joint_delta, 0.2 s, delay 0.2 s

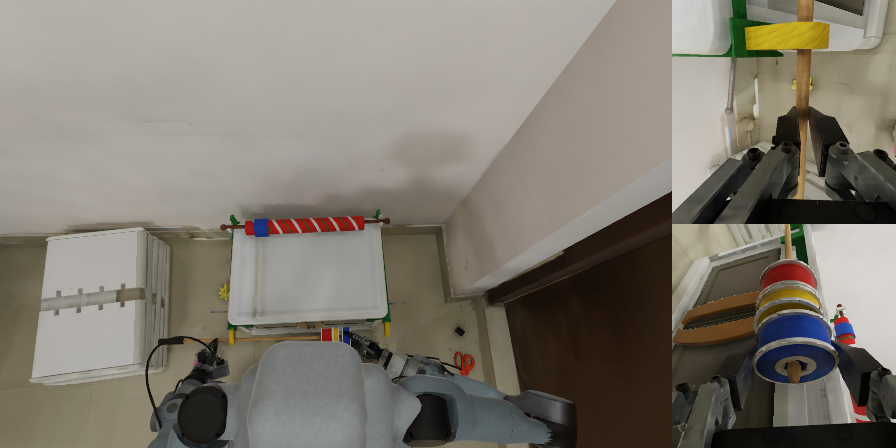R joints -80 22 -30 106 -63 5 44, 186 -78 279, 47 87 -14, 22 4 97, 61. L joints 146 -69 -57 -131 55 -7 8, 167 347 274, 71 -5 -71, -71 -3 -71, 10. Camera 65 -25 1568, 37 -1 -93, 0 -100 2

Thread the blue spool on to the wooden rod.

R512568484525477467421459 L500500500500500500500490
